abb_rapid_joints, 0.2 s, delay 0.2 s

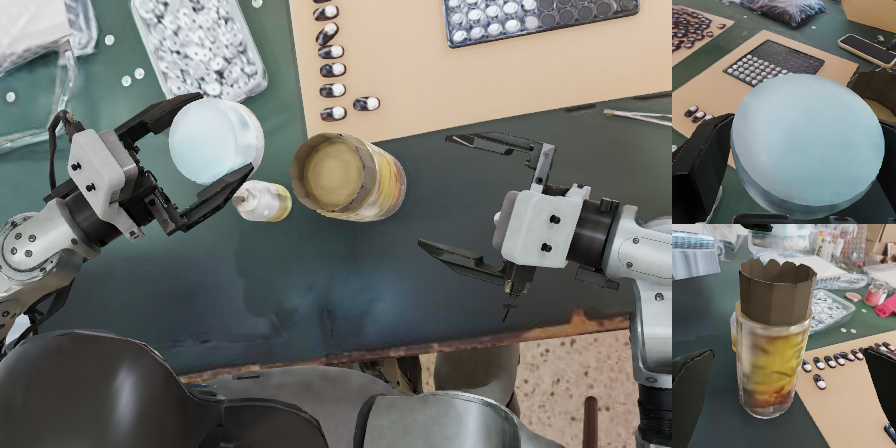R joints 21 -44 -29 -28 46 -2 71, 175 -153 174, 42 90 -14, 91 -41 9, 82. L joints -41 71 -7 -42 -91 46 -2, 249 24 211, 44 -84 -32, -88 -48 5, 72. Camera 131 -218 767, 5 26 -96, -14 -95 -27
T_ROB_R: MoveAbsJ [20.9,-44.5,-28.9,-28.1,46.2,-2.0,71.4], vmax, fine, tool0;
T_ROB_R: g_MoveTo 81.8;
T_ROB_L: MoveAbsJ [-41.3,70.6,-7.1,-42.1,-91.5,45.5,-1.6], vmax, fine, tool0;
T_ROB_L: g_MoveTo 72.4;

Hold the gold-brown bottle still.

T_ROB_R: MoveAbsJ [20.5,-45.1,-28.3,-28.6,47.7,-1.0,71.0], vmax, fine, tool0;
T_ROB_L: MoveAbsJ [-54.7,68.4,-13.0,-38.2,-94.1,50.5,-3.8], vmax, fine, tool0;
T_ROB_L: g_MoveTo 31.4;
